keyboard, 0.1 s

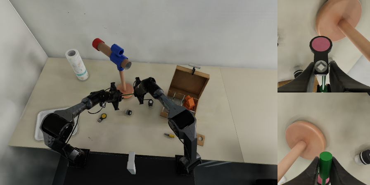R -10 888 483, -29 92 26, 16 31 -94, 15. L -104 888 462, 43 80 43, -16 -40 90, 20. Camera 1021, 1 88 48, 100 -1 0

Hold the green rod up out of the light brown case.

R> x15 L> d2 w1 x20
